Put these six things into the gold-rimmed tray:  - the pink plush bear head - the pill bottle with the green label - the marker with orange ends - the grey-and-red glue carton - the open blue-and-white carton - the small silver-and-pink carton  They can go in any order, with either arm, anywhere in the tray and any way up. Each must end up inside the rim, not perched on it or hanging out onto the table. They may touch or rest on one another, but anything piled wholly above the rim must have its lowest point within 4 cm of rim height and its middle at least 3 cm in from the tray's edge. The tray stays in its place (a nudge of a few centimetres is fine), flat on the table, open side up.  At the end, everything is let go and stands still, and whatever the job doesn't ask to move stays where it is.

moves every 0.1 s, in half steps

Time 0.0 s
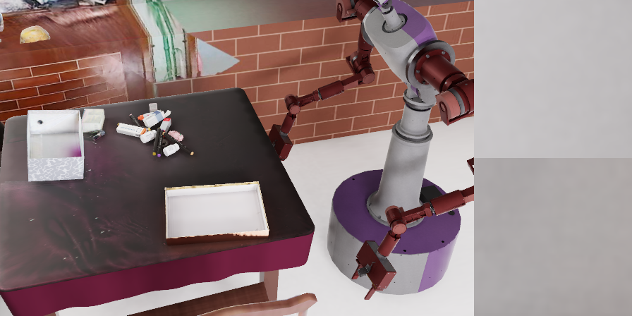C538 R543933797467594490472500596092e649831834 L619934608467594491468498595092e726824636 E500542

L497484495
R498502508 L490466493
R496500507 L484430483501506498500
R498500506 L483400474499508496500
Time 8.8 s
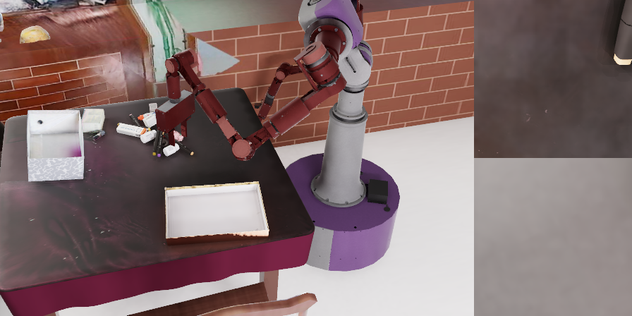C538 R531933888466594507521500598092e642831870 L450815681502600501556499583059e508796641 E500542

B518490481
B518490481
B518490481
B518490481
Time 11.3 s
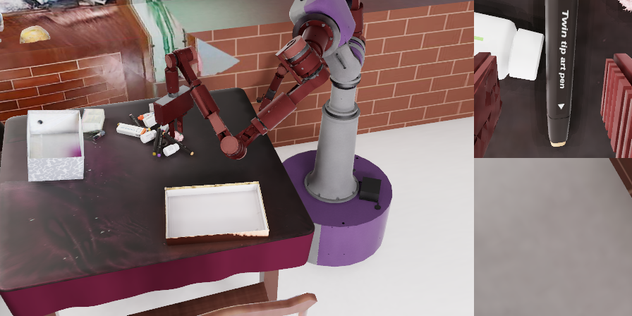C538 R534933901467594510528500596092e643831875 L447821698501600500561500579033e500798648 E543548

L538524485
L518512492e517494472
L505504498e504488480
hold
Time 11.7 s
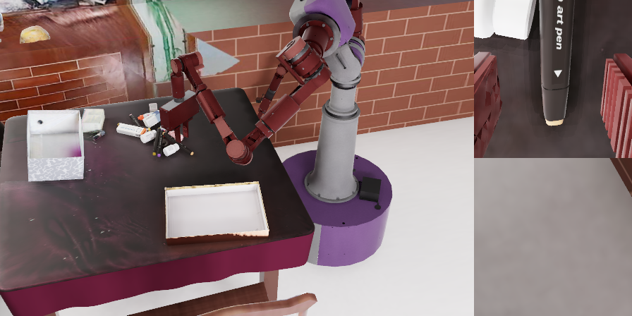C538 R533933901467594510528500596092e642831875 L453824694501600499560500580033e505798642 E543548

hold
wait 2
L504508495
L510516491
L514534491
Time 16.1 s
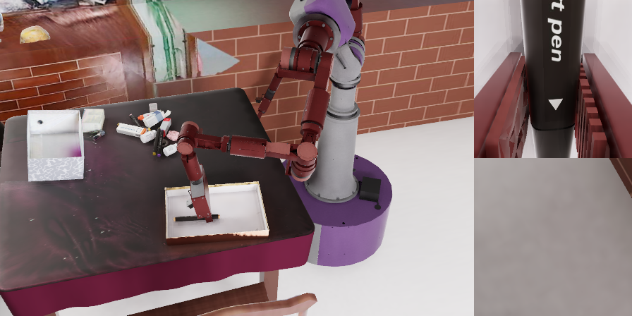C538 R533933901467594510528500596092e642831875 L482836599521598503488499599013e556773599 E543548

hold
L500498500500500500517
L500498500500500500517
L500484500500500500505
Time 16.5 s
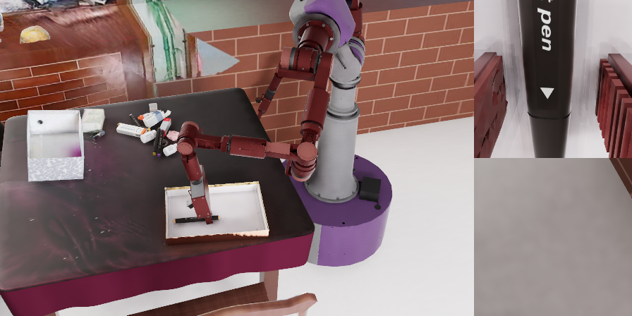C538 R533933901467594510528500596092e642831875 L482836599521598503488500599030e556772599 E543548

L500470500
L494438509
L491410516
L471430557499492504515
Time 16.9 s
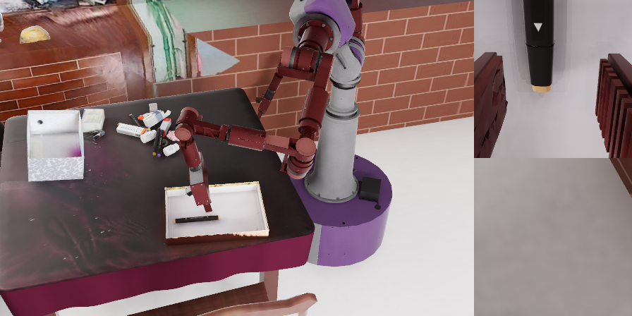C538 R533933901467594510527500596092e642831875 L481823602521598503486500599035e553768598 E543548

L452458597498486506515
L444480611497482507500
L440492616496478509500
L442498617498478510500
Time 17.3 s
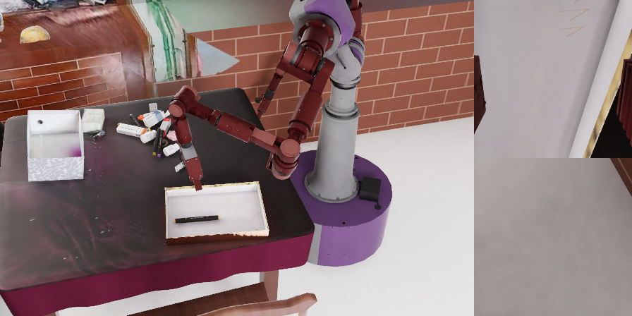C538 R532933901467594510527500596092e642831875 L470819625515599503470502595045e541773603 E543548

L439496618498476510500
L441496619496474509500
L441498619495474511500
L441498619498474510500
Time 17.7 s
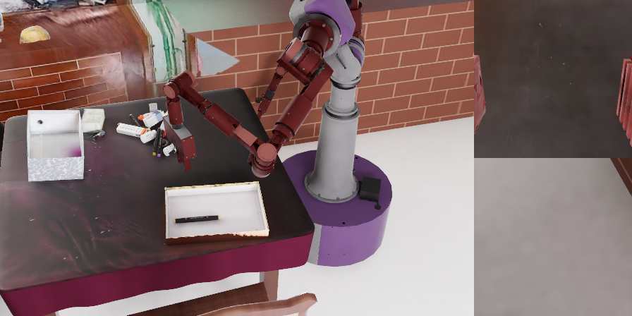C538 R533933901467594510527500596092e642831875 L457819651508600503450502587045e525782614 E543548

L443498619498476510500
L443496619496478509500
L443498619497480507500e419512571
L448502608500486506500e431502565
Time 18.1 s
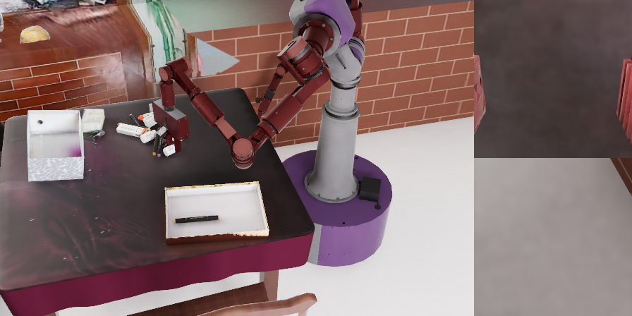C538 R533933901467594510527500596092e642831875 L446819676502600501436501577045e508788628 E543548

L455506596500490504500
L472516564
L485520531
L494512510
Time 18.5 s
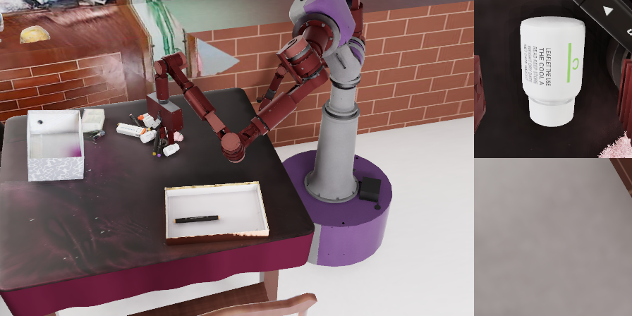C538 R534933901467594510528500596092e643831875 L439822689501600501434499575045e500789637 E543548

L499504502
hold
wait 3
L507508503
L512516507
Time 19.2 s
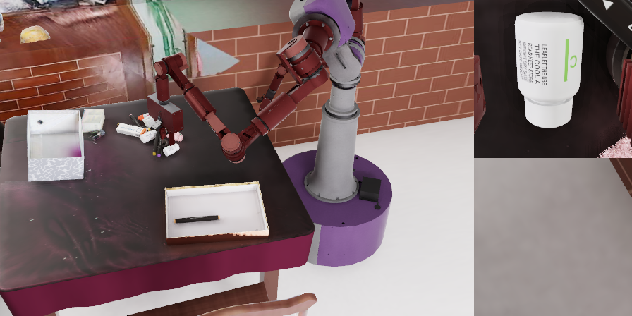C538 R534933901467594510528500596092e643831875 L440823689501600501434500575045e500790637 E543548

L514536508500502500500
L516552508
L511546504
L504536500
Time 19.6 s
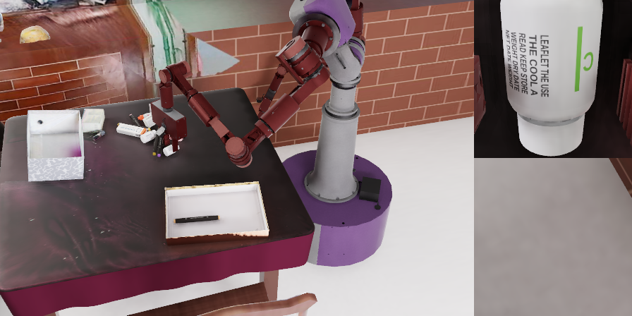C538 R534933901467594510528500596092e643831875 L442832691501600501435499576045e504793636 E543548

L500528500
L500524500
L502514501
L503504499
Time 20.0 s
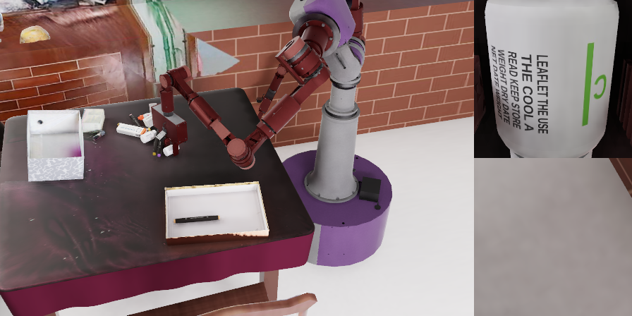C538 R534933901467594510528500596092e643831875 L442836691501600501435500576045e506794636 E543548

L501502498500500500479
L500502500500500500479
L500500500500500500495
L500500500500502500495
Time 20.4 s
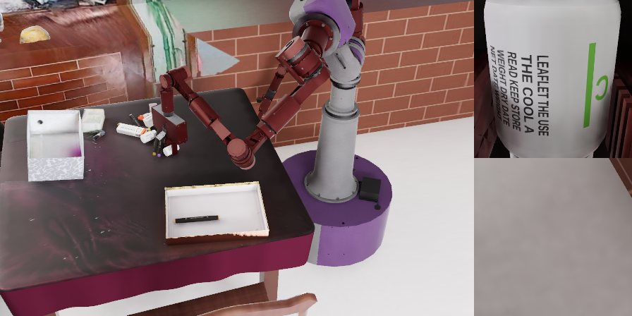C538 R534933901467594510528500596092e643831875 L442836691501600501435500576030e506794636 E543548

L500500500500500500494
L500500500500500500504
L500486500
L500472500
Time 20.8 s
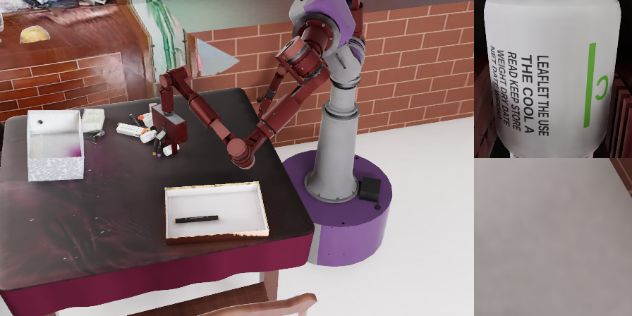C538 R534933901467594510528500596092e643831875 L442835691501600501435500576030e506794636 E543548

L503440493
L507412488
L528426451500504500500
L550448417500510500500
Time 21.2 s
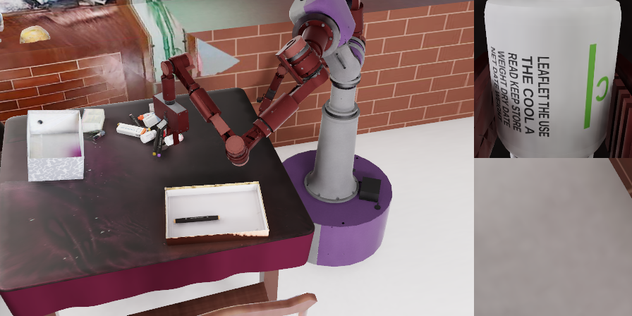C538 R534933902467594510529500596092e643831875 L445821687501600501437500578030e504790634 E543548

L564476396498514499500
L568496391500518500500
L572502388500520500500
L570502388498522499500
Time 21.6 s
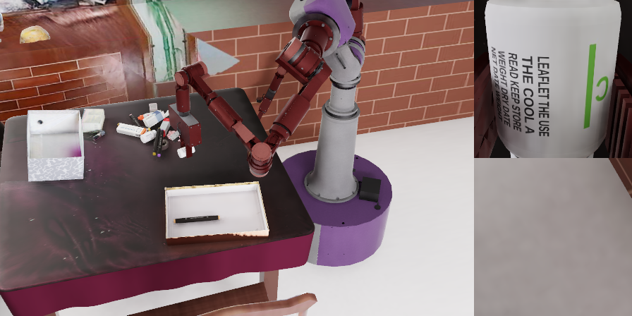C538 R534933902467594510528500596092e643831875 L459818664501600501448500586030e523783615 E543548

L569502390498524499500
L571502390498524499500
L573504391499524497500
L573504391499524497500
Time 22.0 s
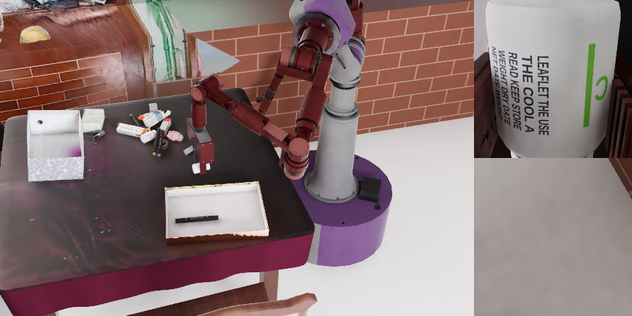C538 R534933901467594510528500596092e643831875 L476818637500600501469499595030e553770600 E543548

L575506390497522497500
L574508394499520497500
L572504395501516498500
L572504395501514498500
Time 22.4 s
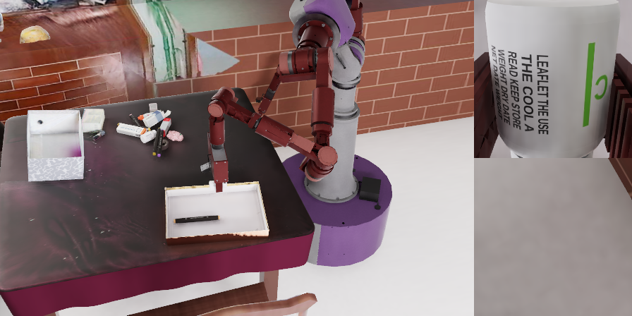C538 R533933901467594510528500596092e642831875 L491818614501600500485500599030e573778602 E543548

L563532407500510500500
L556560419500504500500
L533568455
L512570485
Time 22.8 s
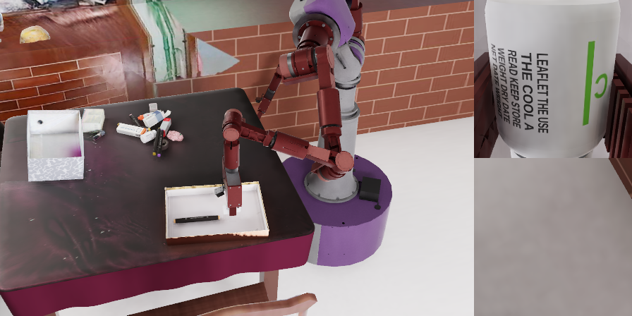C538 R533933901467594510528500596092e642831875 L501829599500600500487500599030e585785607 E543548

L505550498e515510510
L502532501e509502504
L500514500
hold
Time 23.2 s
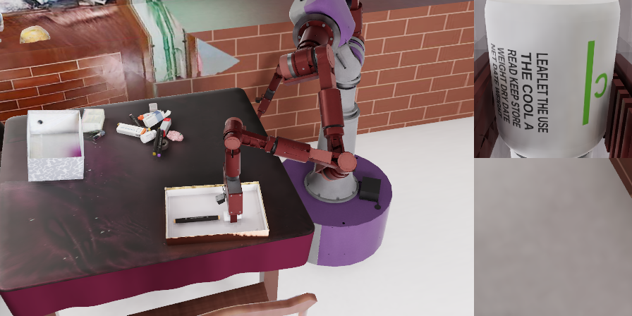C538 R532933901467594510527500596092e642831875 L501835599500600500487500599030e587787608 E543548

hold
hold
L500500500500502500517
L500500500500502500517
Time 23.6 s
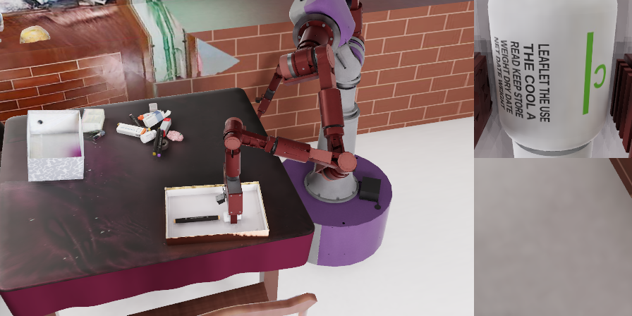C538 R532933901467594510527500596092e642831875 L501835599500600500488500599043e587786608 E543548

L500484500500500500505
L500470500
L493442512
L486416524
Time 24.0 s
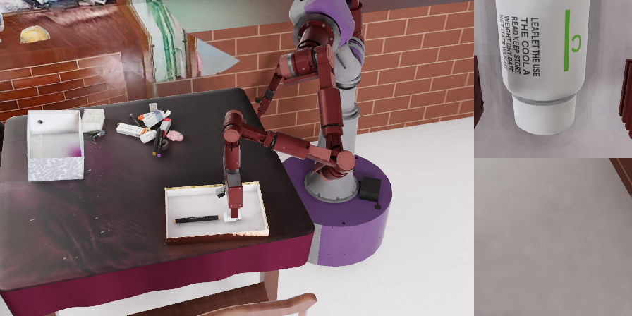C538 R532933901466594510527500596092e642831875 L502829600502600500488500599046e585784606 E543548

L464438563
L446468597500504500500
L440486610500508500513
L440494612500508500513
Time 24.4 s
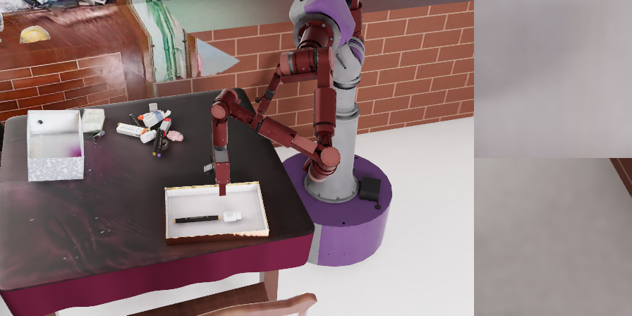C538 R532933901467594510527500596092e642831875 L492820618501600500489500599055e573778601 E543548

L440498612500510500500
L438496611499510502500e406450486
L438496611499510502500e398450495
L436494610499510502500
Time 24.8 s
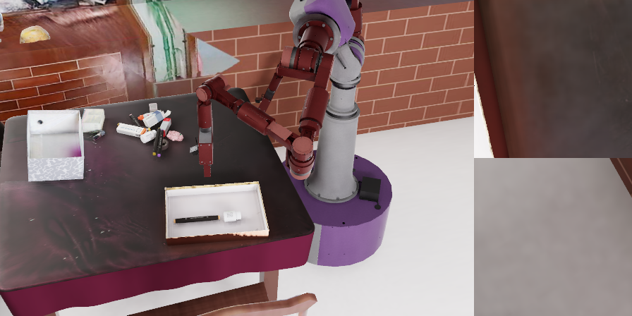C538 R532933901467594510527500596092e642831875 L477820646502600500497500600059e550769600 E543548

L432488610500510504500
L431490610501510503500
L432492619501510503500
L434494620501510503500
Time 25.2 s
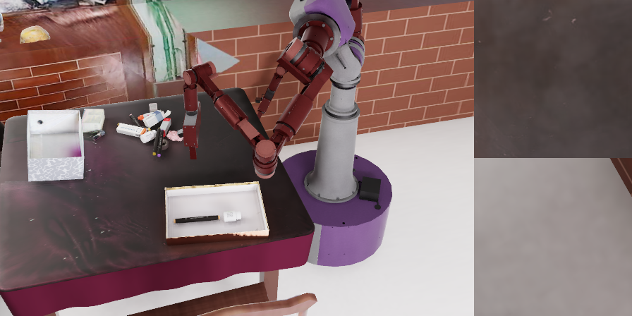C538 R533933901467594510527500596092e642831875 L464819670501600500504500600059e524779613 E543548

L435496618502510501500
L437496617502510501500
L439496618501508503500
L440496616499508502500
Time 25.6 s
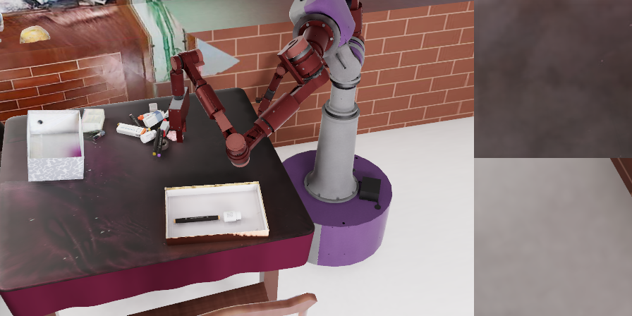C538 R533933901467594510527500596092e642831875 L451819695501600500511499599059e502786633 E543548

L444500607500506500500
L450506596
L469514561
L485522531
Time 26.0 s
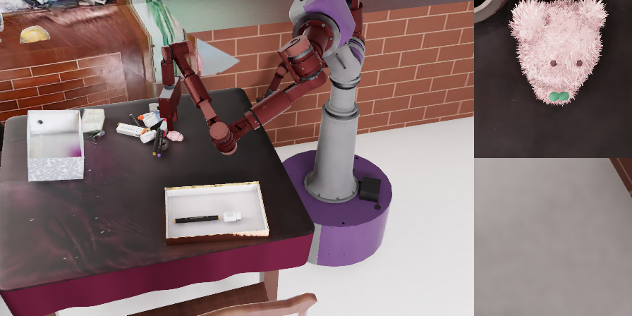C538 R534933901467594510528500596092e643831875 L442821712501600500513499599059e491786648 E543548

L496514511
L499502504
hold
hold
L505510498
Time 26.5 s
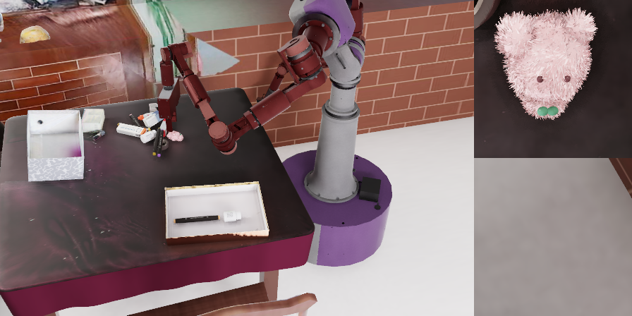C538 R534933902467594510528500596092e643831875 L441823713501600500513500599059e491787649 E543548

L510520495
L513536494500498500500
L513550494500494500500
L508546497
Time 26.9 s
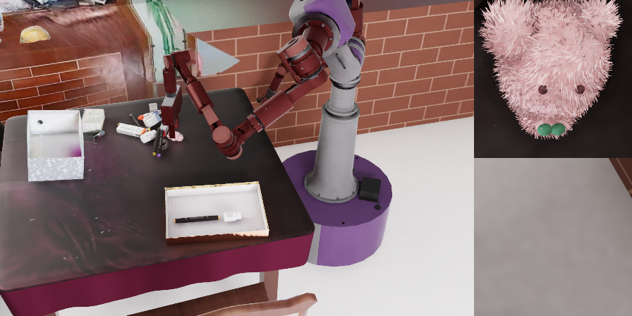C538 R534933902467594510528500596092e643831875 L444831713501600500511500599059e494790647 E543548

L503536499
L500526500
L501522498
L501512498
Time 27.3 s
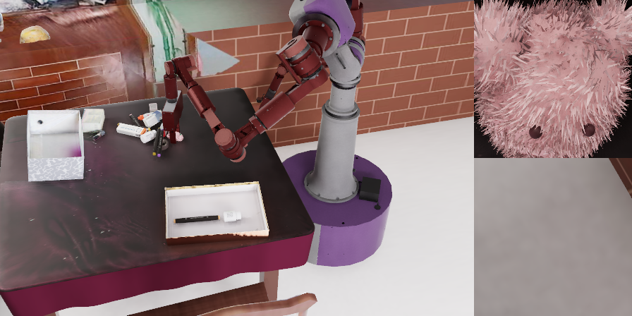C538 R534933902467594510528500596092e643831875 L444836713501600500511499599059e496792646 E543548

L502506501
L500502500500500500470
L500502500500500500470
L500500500500500500491
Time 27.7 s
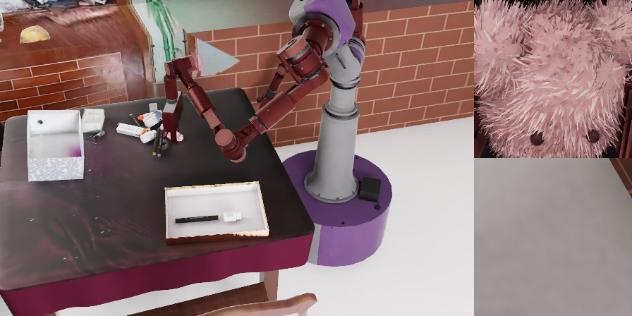C538 R534933902467594510528500596092e643831875 L444837713501600500511500599035e496792646 E543548

L500500500500500500495
L500500500500500500495
L500500500500500500495
L500484500500500500505
L500468500
L502436490
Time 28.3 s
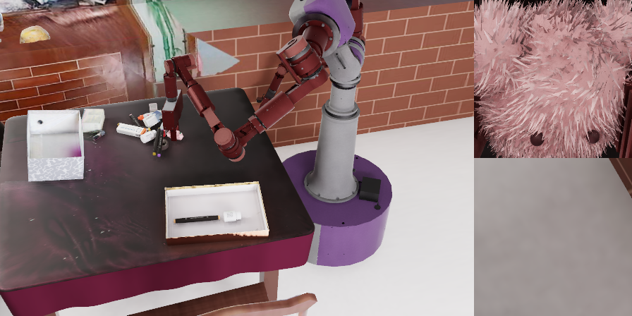C538 R534933902467594510528500596092e643831875 L444832712502600499511500599035e496791646 E543548

L501408481
L507426438500498500500
L516454394500494500500
L519480374500492500500
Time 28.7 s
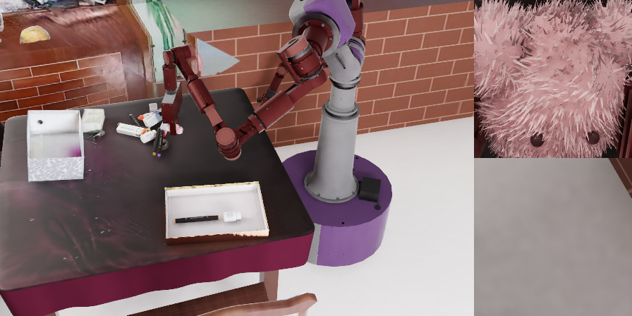C538 R534933902467594510529500596092e643831875 L446819696501600500509500600035e498786637 E543548

L521496371500492500500
L522502367500488500500
L523504365500488500500
L522502367498488499500
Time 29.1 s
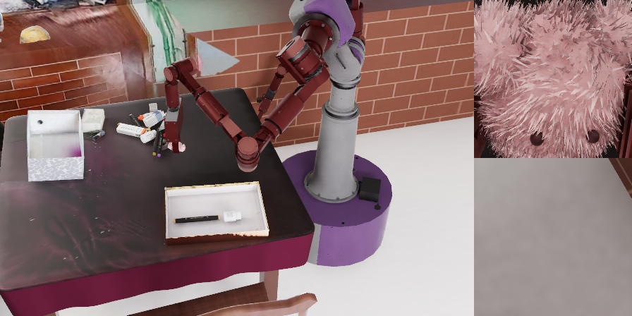C538 R534933902467594510528500596092e643831875 L451818668501600500501500600035e515781618 E543548

L522500369498488499500
L524502368498488499500
L523502370500488500500
L522502367500490500500
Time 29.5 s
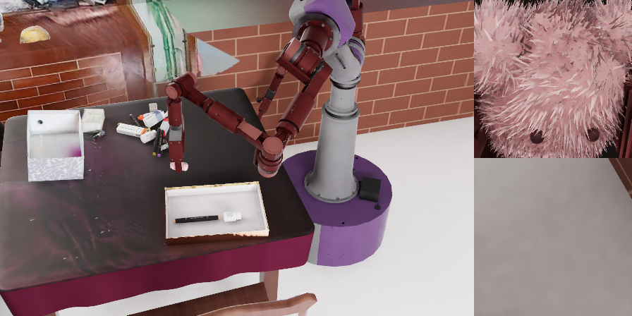C538 R534933902467594510528500596092e643831875 L455818640501600500494500600035e533771605 E543548

L524502368498490499500e571452461
L522528380499492497500e565462472
L520554394
L512566436
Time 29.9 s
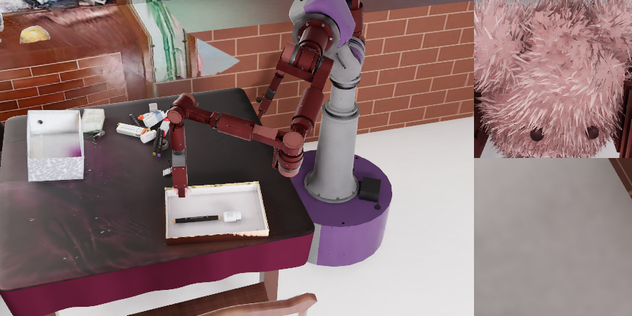C538 R533933901467594510528500596092e643831875 L459825616501600500489500599035e546764599 E543548

L511576478
L503554497
L503534499
L500516500
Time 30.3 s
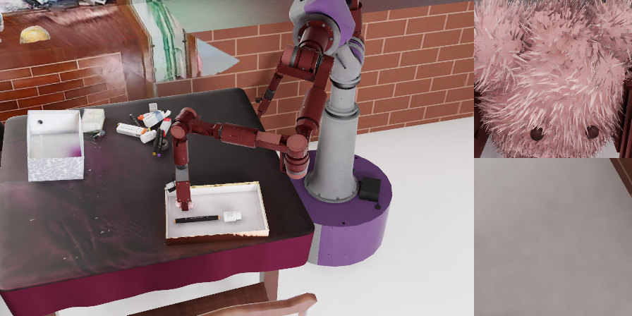C538 R533933901467594510527500596092e642831875 L461835613501600501488499599035e549766598 E543548

hold
hold
hold
L500500500500500500517
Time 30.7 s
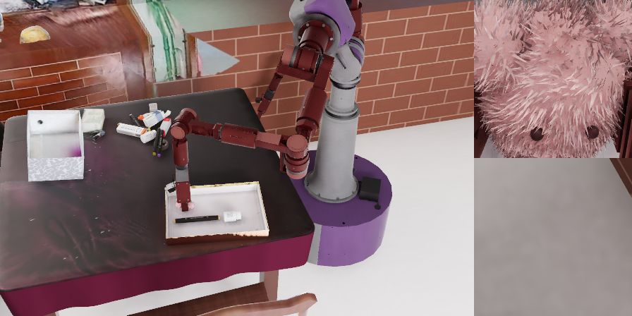C538 R533933901467594510527500596092e642831875 L461835613501600501488499599040e549766598 E543548

L500498500500500500517
L500484500500500500505
L500470500
L495440513
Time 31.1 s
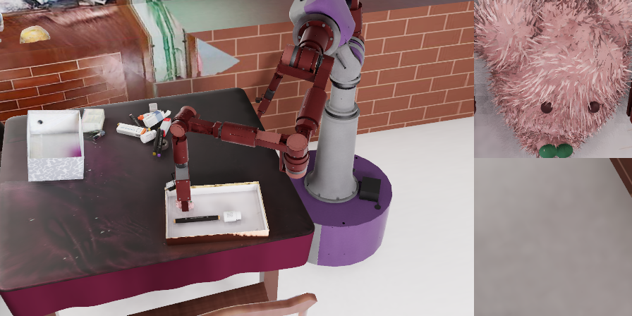C538 R533933901467594510527500596092e642831875 L461831613502600500488500599052e548765599 E543548

L490416524
L472436564499496502500
L457464601499492502500
L450482618501490503500
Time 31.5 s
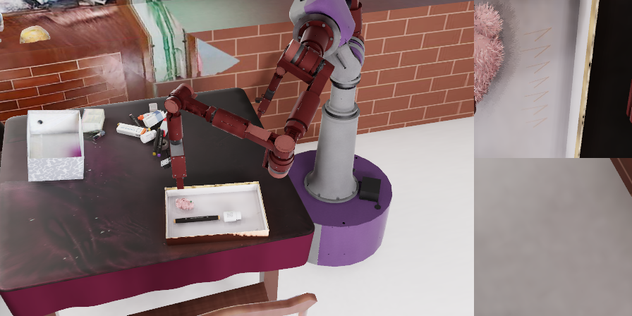C538 R532933901467594510527500596092e642831875 L455820629501600500483500598052e537770603 E543548

L448492621501488503500
L448496623502486501500
L448496622500484500500
L450496622499482502500
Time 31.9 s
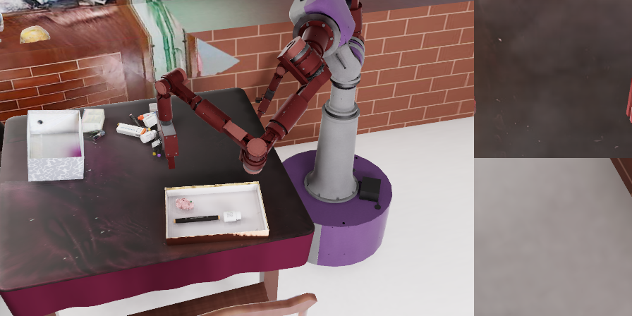C538 R533933901467594510527500596092e642831875 L445819655501600500471500596051e517780617 E543548

L452498623501480503500e414538584
L452498623502480501500e418532590
L454498624502482501500
L453498621500482500500
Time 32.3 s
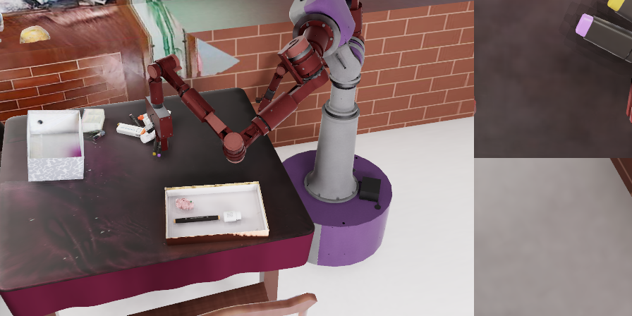C538 R533933901467594510527500596092e642831875 L434819681501600501456500590051e500786635 E543548

L452498623500480500500
L454496624500482500500
L455498622500484500500
L454498619502486501500
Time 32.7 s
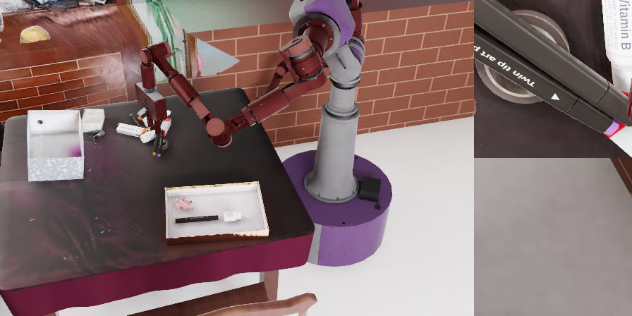C538 R533933901467594510528500596092e642831875 L425819706502600501443500582051e487785656 E543548

L453498621502486501500
L459498611500490500500
L464498600500496500500
L475502567
